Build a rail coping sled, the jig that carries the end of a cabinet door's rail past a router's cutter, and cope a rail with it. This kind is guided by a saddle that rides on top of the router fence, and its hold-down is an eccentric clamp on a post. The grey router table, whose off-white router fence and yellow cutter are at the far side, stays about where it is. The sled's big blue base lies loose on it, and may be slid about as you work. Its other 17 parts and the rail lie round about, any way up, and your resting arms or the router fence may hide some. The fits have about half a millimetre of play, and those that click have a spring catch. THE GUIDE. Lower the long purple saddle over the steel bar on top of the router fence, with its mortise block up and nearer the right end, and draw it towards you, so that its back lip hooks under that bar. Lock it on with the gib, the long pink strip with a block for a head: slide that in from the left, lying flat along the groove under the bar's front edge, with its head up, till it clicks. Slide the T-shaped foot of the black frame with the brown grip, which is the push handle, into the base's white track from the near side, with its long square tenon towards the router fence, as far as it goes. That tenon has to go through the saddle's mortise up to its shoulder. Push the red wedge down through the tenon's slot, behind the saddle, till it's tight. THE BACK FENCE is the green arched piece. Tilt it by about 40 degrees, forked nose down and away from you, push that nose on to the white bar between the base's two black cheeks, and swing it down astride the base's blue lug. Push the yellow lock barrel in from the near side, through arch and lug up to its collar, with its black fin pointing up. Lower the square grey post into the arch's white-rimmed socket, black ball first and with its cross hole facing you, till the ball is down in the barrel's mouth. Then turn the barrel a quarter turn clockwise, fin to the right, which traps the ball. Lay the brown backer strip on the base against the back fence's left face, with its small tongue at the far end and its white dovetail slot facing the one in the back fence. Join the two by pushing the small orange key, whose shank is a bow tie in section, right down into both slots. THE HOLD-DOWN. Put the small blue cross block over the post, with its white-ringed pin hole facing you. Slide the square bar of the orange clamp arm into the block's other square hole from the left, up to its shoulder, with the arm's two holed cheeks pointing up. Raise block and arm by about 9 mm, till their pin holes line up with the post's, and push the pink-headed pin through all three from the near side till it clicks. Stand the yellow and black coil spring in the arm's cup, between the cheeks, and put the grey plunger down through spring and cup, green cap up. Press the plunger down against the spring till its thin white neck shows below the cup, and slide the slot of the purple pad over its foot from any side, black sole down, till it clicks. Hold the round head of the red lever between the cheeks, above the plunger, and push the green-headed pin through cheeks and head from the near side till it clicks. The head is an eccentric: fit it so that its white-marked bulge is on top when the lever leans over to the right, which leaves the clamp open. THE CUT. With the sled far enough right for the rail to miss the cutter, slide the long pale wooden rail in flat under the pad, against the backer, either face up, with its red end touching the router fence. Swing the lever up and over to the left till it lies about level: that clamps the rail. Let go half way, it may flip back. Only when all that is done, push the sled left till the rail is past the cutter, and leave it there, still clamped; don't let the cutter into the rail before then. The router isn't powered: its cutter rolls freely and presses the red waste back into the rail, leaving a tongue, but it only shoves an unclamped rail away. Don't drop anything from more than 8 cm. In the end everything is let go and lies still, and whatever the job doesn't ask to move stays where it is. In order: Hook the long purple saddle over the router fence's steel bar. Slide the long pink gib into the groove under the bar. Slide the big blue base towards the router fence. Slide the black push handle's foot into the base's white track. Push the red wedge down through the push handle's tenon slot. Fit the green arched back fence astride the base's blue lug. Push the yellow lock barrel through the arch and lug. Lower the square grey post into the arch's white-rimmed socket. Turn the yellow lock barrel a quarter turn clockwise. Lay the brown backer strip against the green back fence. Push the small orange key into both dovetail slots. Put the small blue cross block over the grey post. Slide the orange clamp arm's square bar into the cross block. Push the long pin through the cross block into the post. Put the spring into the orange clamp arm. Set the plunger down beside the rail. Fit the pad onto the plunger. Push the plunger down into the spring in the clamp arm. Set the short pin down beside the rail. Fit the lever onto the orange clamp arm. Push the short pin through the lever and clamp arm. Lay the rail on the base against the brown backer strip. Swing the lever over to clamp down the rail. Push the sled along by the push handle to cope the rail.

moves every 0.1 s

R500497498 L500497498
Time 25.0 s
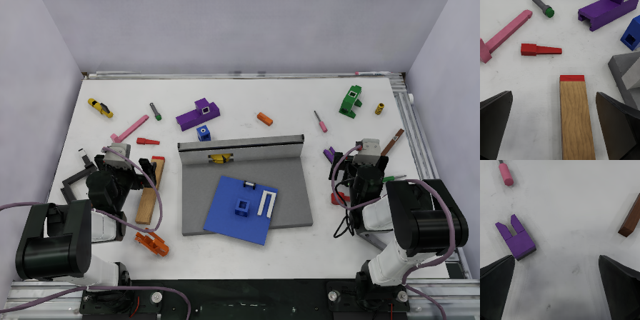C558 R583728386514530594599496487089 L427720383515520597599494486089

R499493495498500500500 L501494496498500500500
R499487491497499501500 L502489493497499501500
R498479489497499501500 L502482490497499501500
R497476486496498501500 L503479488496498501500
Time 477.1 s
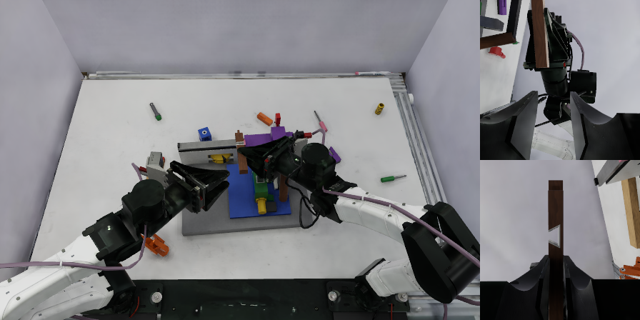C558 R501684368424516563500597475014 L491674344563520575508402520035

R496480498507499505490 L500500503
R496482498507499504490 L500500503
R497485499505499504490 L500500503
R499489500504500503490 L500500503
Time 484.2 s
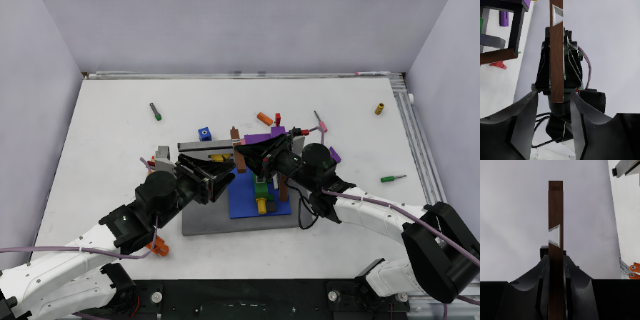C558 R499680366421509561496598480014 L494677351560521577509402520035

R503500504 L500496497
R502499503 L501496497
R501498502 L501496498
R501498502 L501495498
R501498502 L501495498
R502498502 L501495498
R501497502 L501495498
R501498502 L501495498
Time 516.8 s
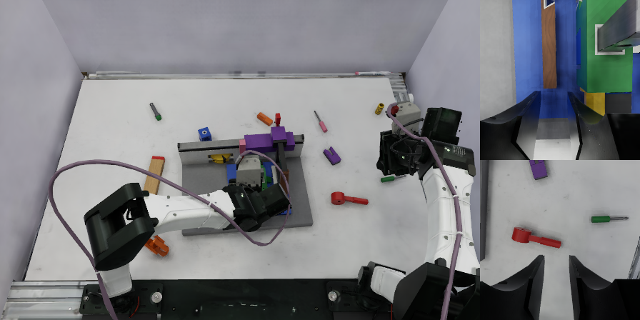C558 R589692364486577562598501520026 L503724353497569572600500504029

L488482509493512496471
L488482514492518495471
L491484515494524493481
L496484515497528492500
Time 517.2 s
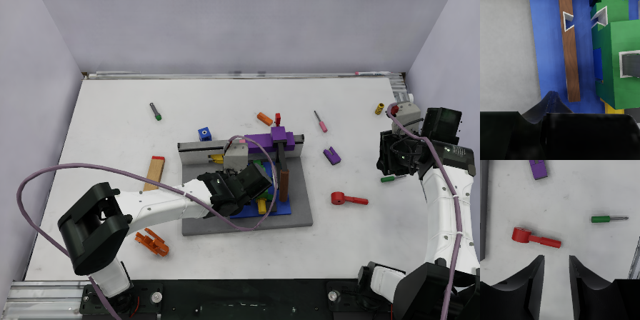C558 R589692364486577562598501520026 L495720359505573568600498494000

L501487514501531491500
L505488515504532491500
L507490515507531491500
L509489515510530491500
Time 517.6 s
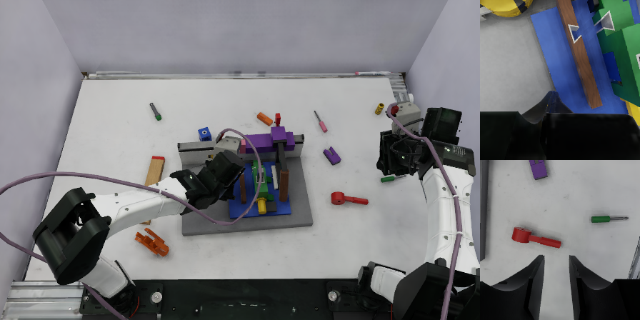C558 R589692364486577562598501520026 L490720363523572566596496472000

L511489514512528491500
L512488513514526491500
L513486513515524491500
L513486513515522491500
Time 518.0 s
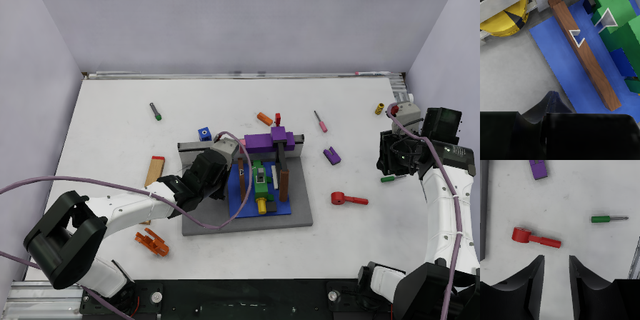C558 R589692364486577562598501520026 L488723367536566566589497454000

L513484513515520492500
L513484512515518492500
L513484510514516492500
L512485509513515493500
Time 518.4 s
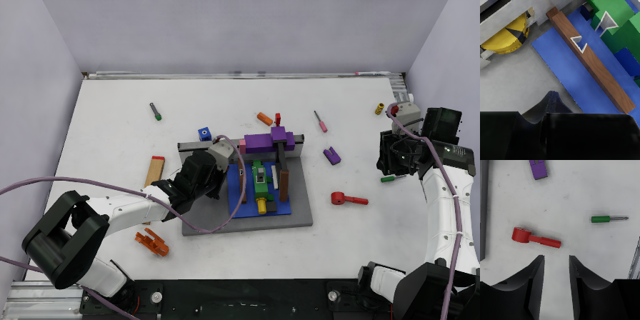C558 R589692364486577562598501520026 L488723370545559567583501444000

L514487508511513493500
L516490507510511493500
L518493504507509494500
L518498502504507495500
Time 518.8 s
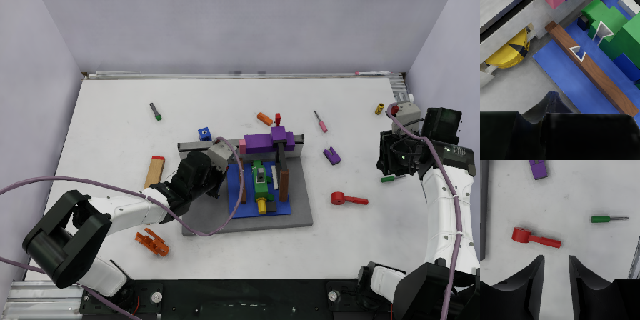C558 R589692364486577562598501520026 L489722371550553569580504440000

L518501501502507495500
L518500499502506495500
L517499499502506495500
L518499498502506495500
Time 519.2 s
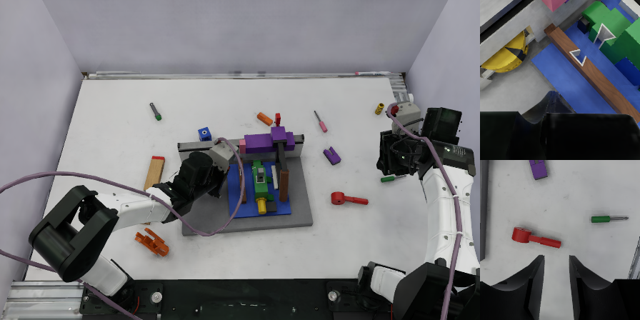C558 R589692364486577562598501520026 L490724373550552569579504439000

L516498498501505496500
L514498497501505496500
L512497497500505496500
L512496498501505496500
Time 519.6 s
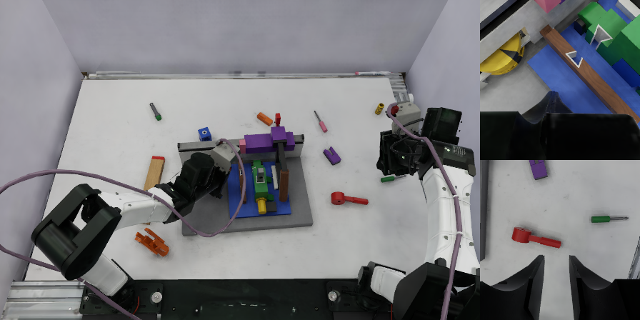C558 R589692364486577562598501520026 L491724373551552569579504439000

L511496498500505496500
L511496498501505496500
L511496498501504496500
L512496497501505496500
L512497497500505496500
L511497498500505496500
L511497498500505496500
L511497497500505496500
L512497497500505496500
L512497497500505496500
L512497497500505496500
L511497497500505496500
L511497497500505496500
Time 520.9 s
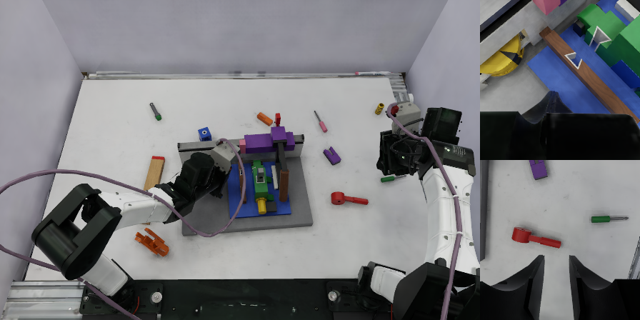C558 R589692364486577562598501520026 L491724373551551569579504438000

L510497497500504497500
L510497497500504497500
L509498497500504497500
L509497498500504497500
L509497498500504497500
L509497498500504497500
L509497498500504497500
L509497498500504497500
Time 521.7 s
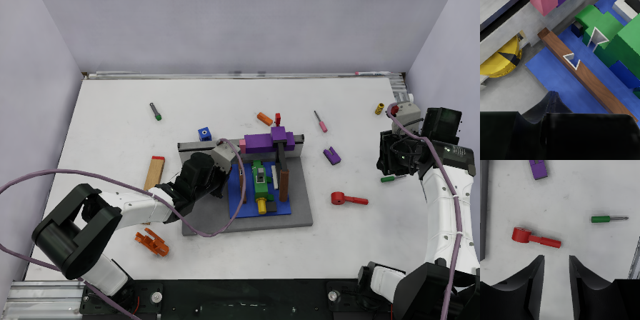C558 R589692364486577562598501520026 L492724373552551568578503438000

L508497498500503497500
L506497499501502498500
L504497500
L503498500
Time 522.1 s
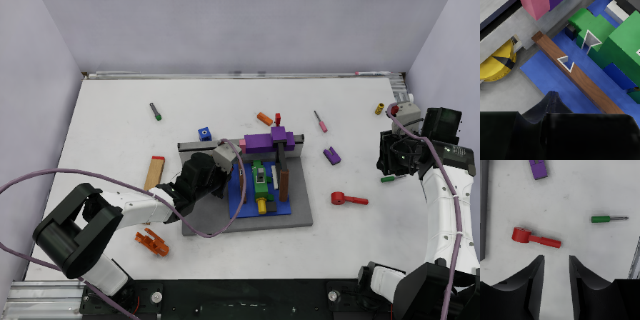C558 R589692364486577562598501520026 L493724372554550567577502436000

L502499500
hold
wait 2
L503501500
L505503500
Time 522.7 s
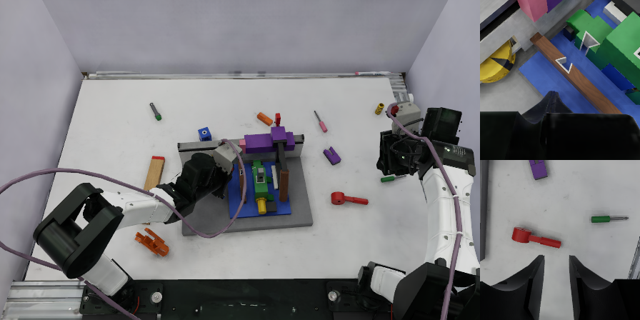C558 R589692364486577562598501520026 L494724372555550567577502436000

L505503500
L505503500500500500500
L505502502
L504500503
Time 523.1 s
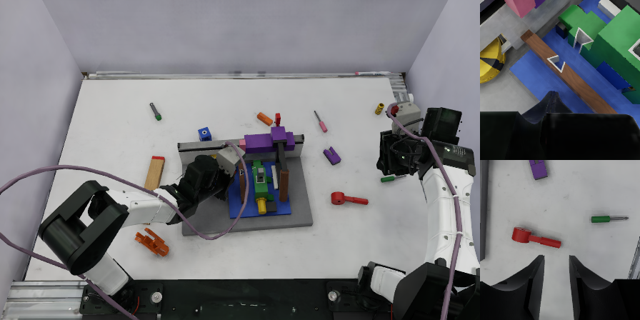C558 R589692364486577562598501520026 L495726371556551566575502434000

L505501503500499499500
L505500503
L506499504
L506498504
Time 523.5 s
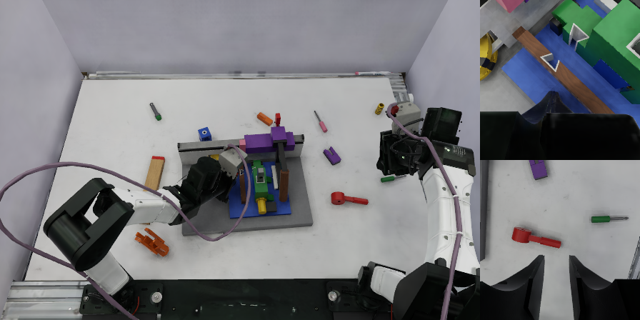C558 R589692364486577562598501520026 L497728370556552565575502433000

L505496505
L503494506501498498500
L502494505
L502494505
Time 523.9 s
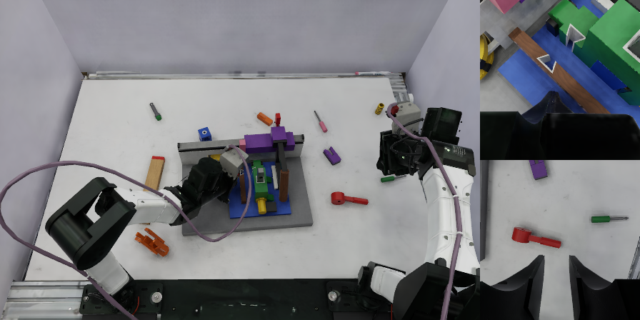C558 R589692364486577562598501520026 L497728370557551565574502433000

L502494506
L501494506
L501494506
L501494506
L501494506
L502494506
L502495505
L501497503
L499498502
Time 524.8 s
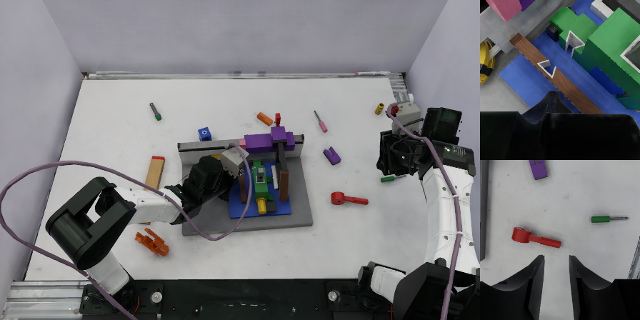C558 R589692364486577562598501520026 L498727371557550565575501434000

L499499502
L499499502
L500499502
L499498502
L500498502
L499498502
L500498502
L499498502
L500498502
L500498502
L500498502
L499498502
L502499502
L505500501
L507500500500500500500
L508500500
L508499501
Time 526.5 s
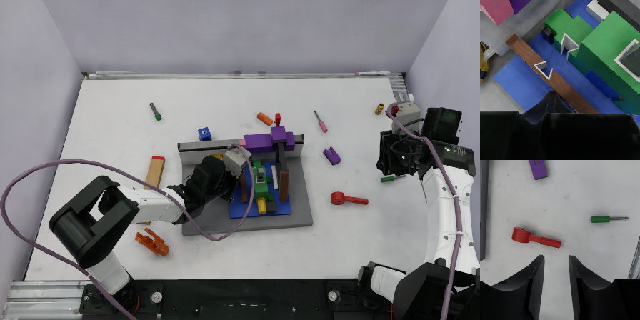C558 R589692364486577562598501520026 L500728371557550565575501433000

L507498502
L507499502
L508499502
L507499501
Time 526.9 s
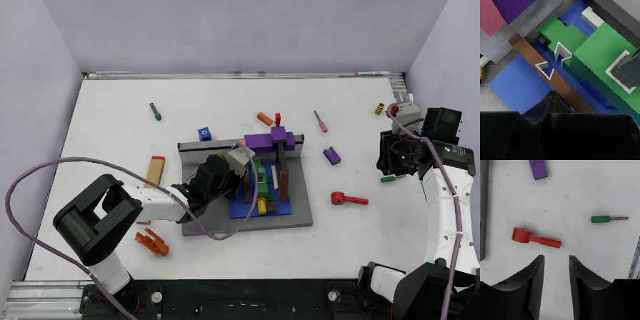C558 R589692364486577562598501520026 L502727371558550565574501433000

L507500501
L507500501
L506501501
L506499500500500500500
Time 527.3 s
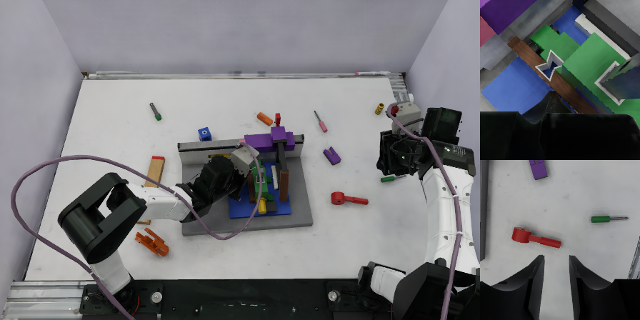C558 R589692364486577562598501520026 L505727372558550565574501433000

L506497499
L507496499500501499500
L509494499500501498500
L511493499500502496500
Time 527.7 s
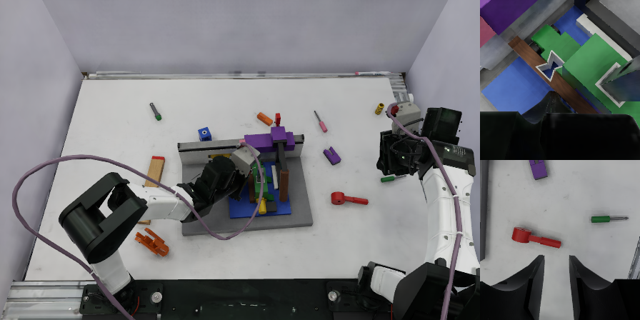C558 R589692364486577562598501520026 L505727372557550566575502434000

L513492498501502496500
L515490498501503495500
L517489497501504495500
L518488497501504494500
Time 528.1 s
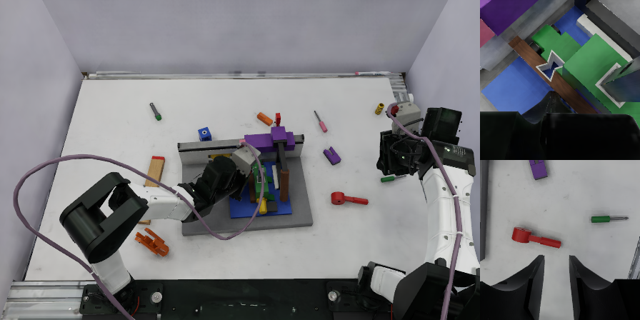C558 R589692364486577562598501520026 L505727372556550566575502434000

L520486497502505494500
L521485497502505493500
L522484497502505493500
L523482496502505492500
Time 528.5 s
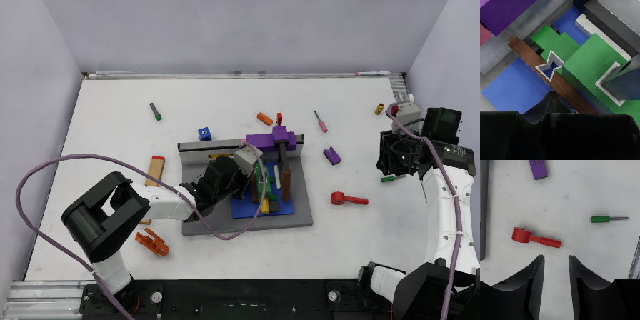C558 R589692364486577562598501520026 L507727372557550565575501434000

L524481496503506491500
L523481496503506491500
L524481496503506491500
L525480496503506491500
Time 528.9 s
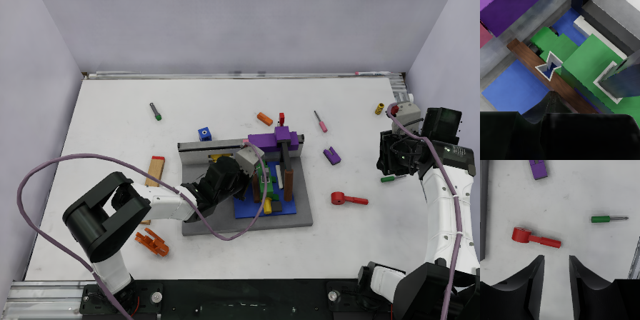C558 R589692364486577562598501520026 L508726372558548565574501433000

L526479496503506491500
L524480496503506491500
L521481497503506491500
L518483497502505492500
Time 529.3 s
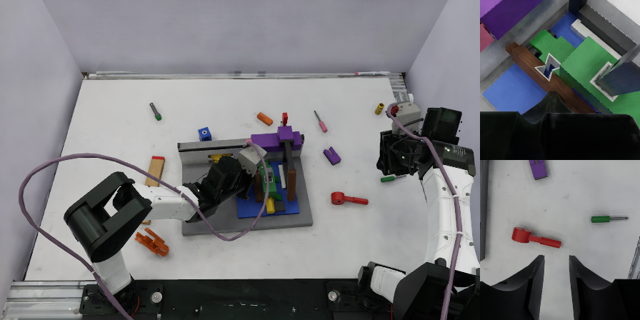C558 R589692364486577562598501520026 L510725371560547565574500432000

L517485497502505493500
L517485497502505493500
L517485497502505493500
L517485497502505493500
L516485497502505493500
L516486497502505493500
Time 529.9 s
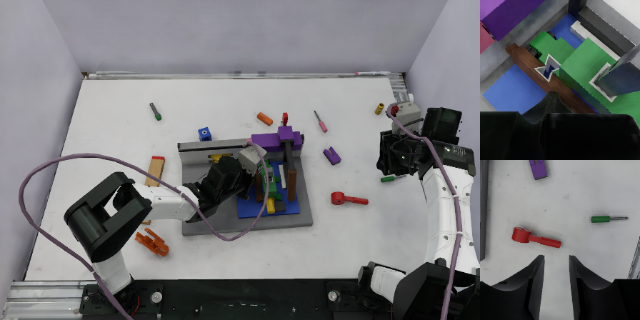C558 R589692364486577562598501520026 L511724372560546565574499432000

L516486497501505494500
L514488497501505495500
L513489497501505495500
L511492496501504496500
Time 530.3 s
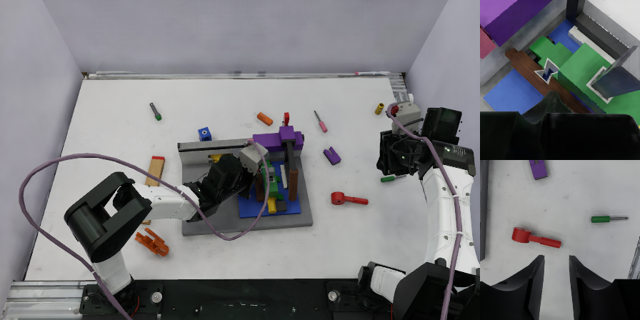C558 R589692364486577562598501520026 L512723372562544565573498432000

L510493496500504496500
L509494496500504496500
L503498499
hold
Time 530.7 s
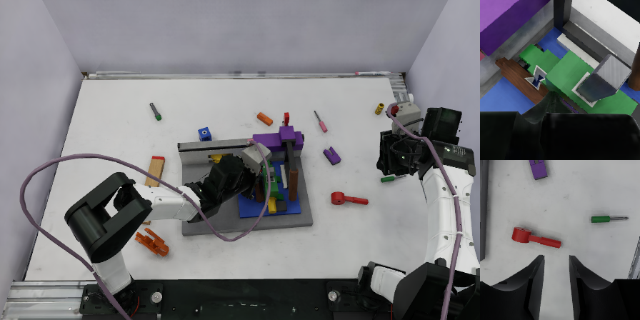C558 R589692364486577562598501520026 L515721371565542563571497429000

hold
L500500500500500500500
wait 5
L499501500
L499502499
L499503499
L498504499
L498505499
L497506499
L497506498
L495506498
L494506497
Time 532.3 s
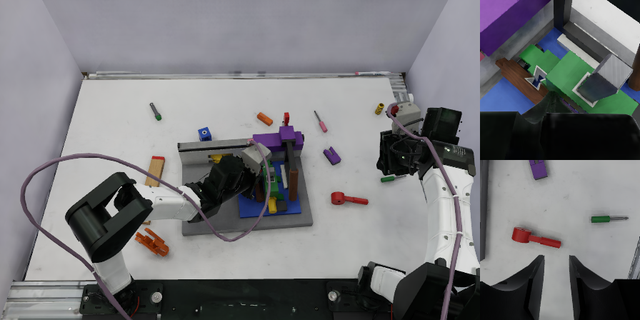C558 R589692364486577562598501520026 L515721371566541563571496429000

L492506497
L491506497
L488506497
L486506497
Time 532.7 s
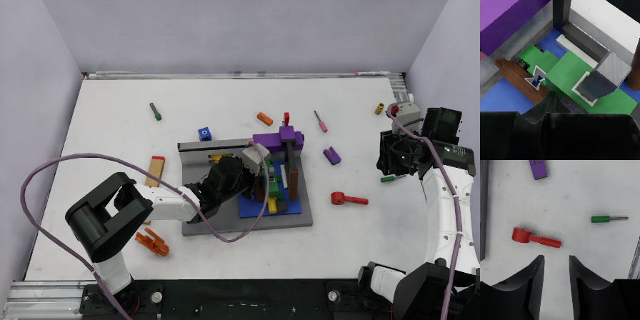C558 R589692364486577562598501520026 L515721370567540563570496429000

L483506496
L481504497
L482501498
L482498498
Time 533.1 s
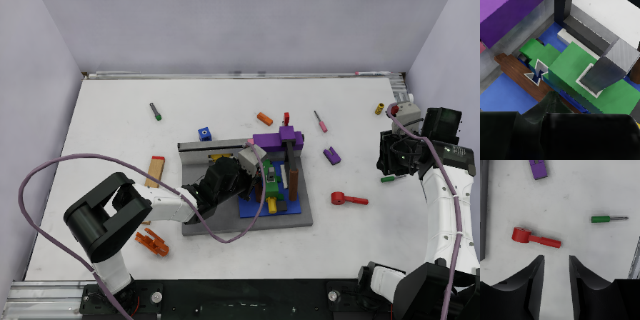C558 R589692364487577562598501520026 L514722370567540562569495428000

L481496498
L481496498
L481496498500499503500
L481498497499499504500
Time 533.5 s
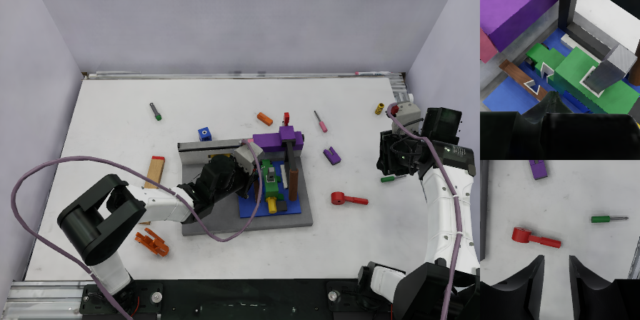C558 R589692364487577562598501520026 L512719371568538563569494428000

L482500496499499505500
L482504495498499505500
L483506495498499505500
L484508495498499505500
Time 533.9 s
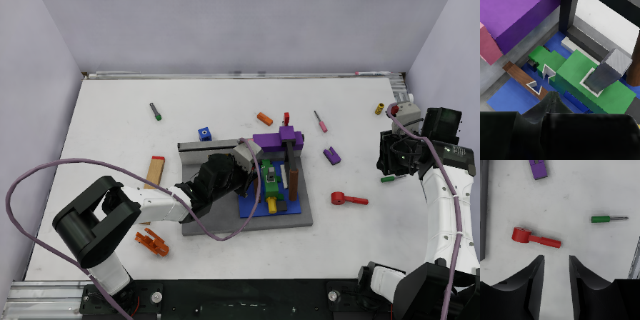C558 R589692364487577562598501520026 L512717371568537563569494428000

L484509495498499506500
L484508496498499505500
L485507496499499505500
L485507496499499505500
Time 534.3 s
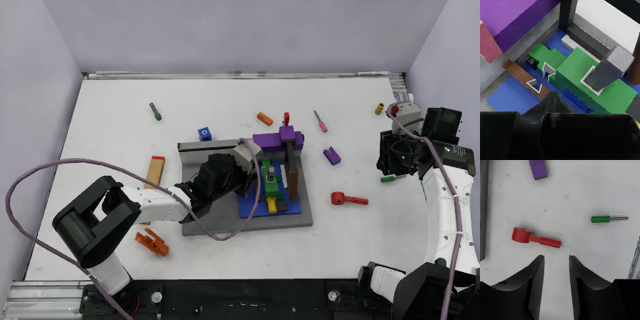C558 R589692364487577562598501520026 L512718370568538562569494428000

L485507496499499505500
L485507496499499505500
L485507496499499505500
L485507496499499505500
L485507496499499505500
L487505497499499504500
L492504499499499503500
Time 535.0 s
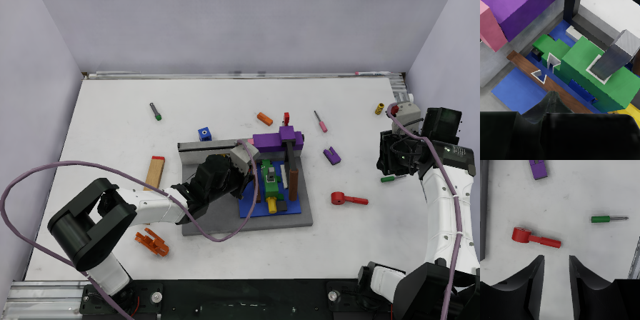C558 R589692364487577562598501520026 L509719370567540562570495428000

L496503500
L498503500
L498502500
L499501500
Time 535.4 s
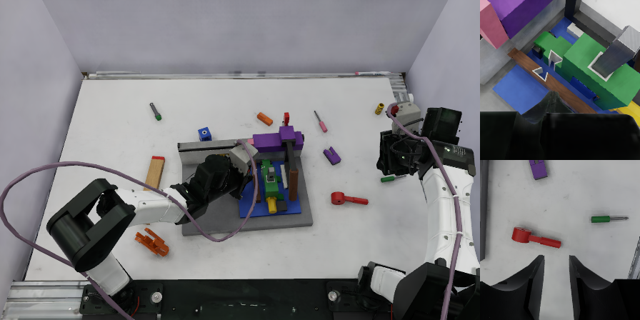C558 R589692364487577562598501520026 L508719369567541562570495428000

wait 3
L497503502
L495505503
L494507503
L495507503
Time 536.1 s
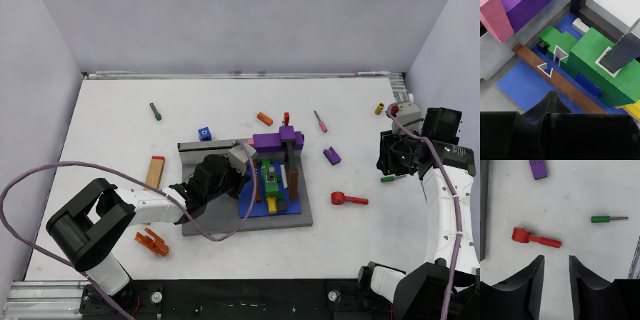C558 R589692364487577562598501520026 L506720370565543563571496429000

L498507502
L501507503
L502509503
L502510503
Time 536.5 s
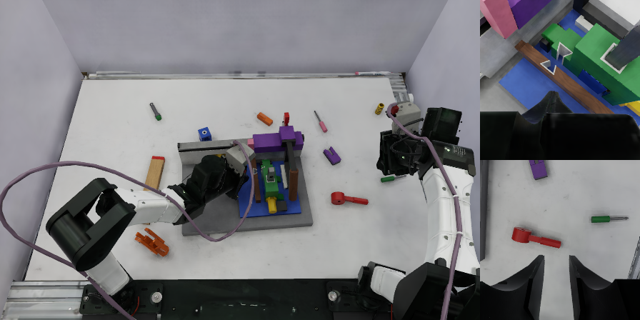C558 R589692364487577562598501520026 L505721370565542563571496429000

L502513503
L503515503
L503515504
L504514503
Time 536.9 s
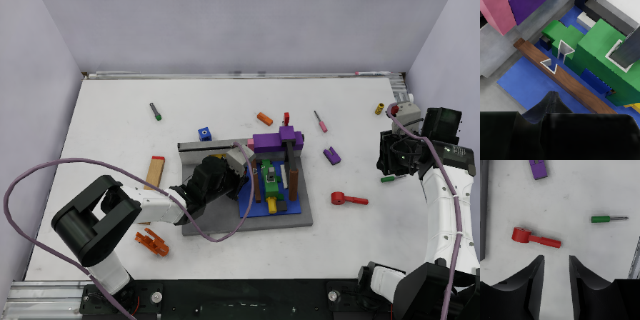C558 R589692364487577562598501520026 L506723371565542563571496429000

L504512503
L506509502
L508508502
L509507502
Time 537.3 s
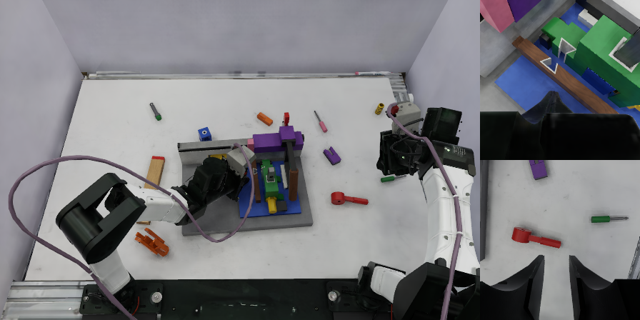C558 R589692364487577562598501520026 L506725371565542563571496429000

L511506502
L513503502
L514501503
L515499505
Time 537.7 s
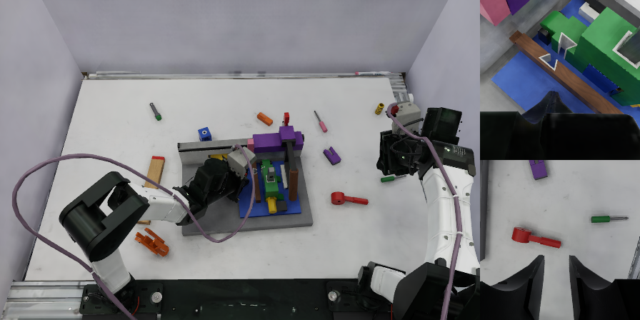C558 R589692364487577562598501520026 L506727371565544562570496429000

L517498505502500497500
L517498505
L516498505
L516497506
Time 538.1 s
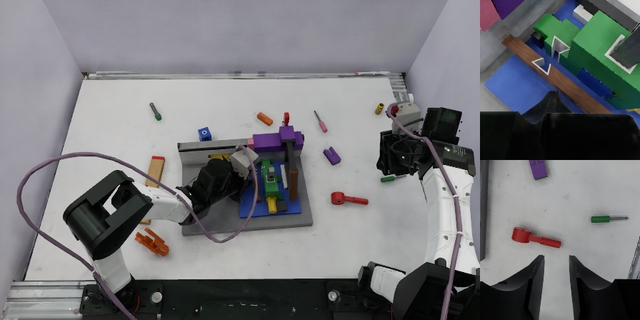C558 R589692364487577562598501520026 L508727371566544561569496428000

L517496506
L517496506
L516498506
L513499505
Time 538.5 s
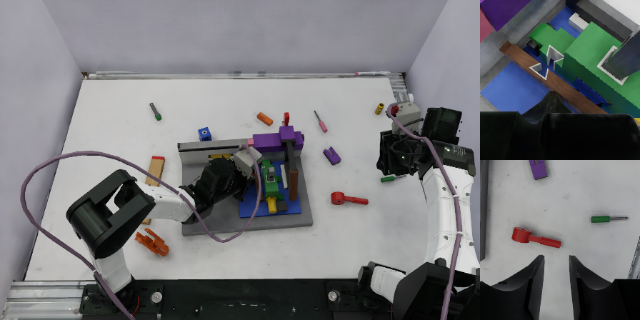C558 R589692364487577562598501520026 L510727371566543562569497428000

L511499505
L510499504
L510499504
L510499504
L510499504
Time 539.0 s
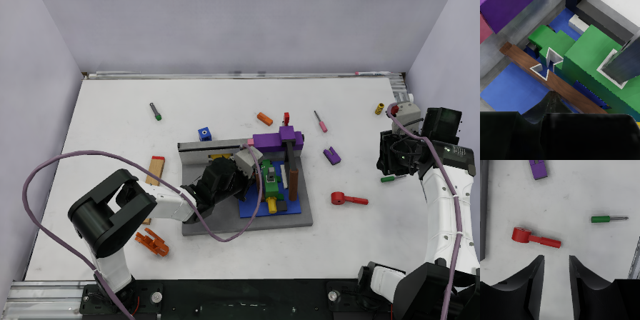C558 R589692364487577562598501520026 L511727372566543562570496428000

L508499503
L505498502
L504497501
L504496501
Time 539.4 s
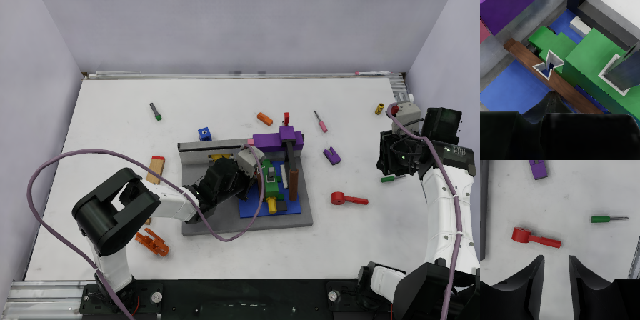C558 R589692364487577562598501520026 L512728372565543563571496430000

L504496501
L504496501
L504496501
L504496501
L504496501
L504496501
L504496500
L504496500
L504496500
L504496500
L504496500
L500500500500500500500
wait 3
L499500499
L498499498
L497499496
L497499495
L496499493
L495499492
L495499491
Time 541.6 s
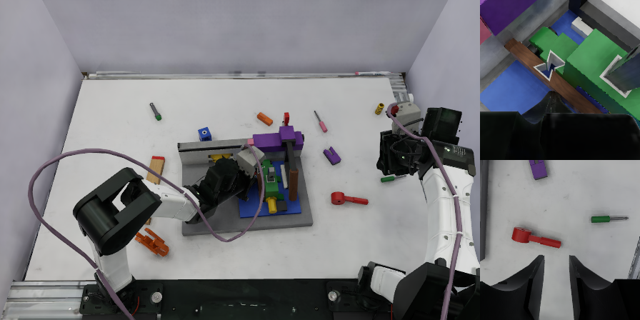C558 R589692364487577562598501520026 L512728372564542564572496430000

L495499490
L495500490
L495500490
L495500490
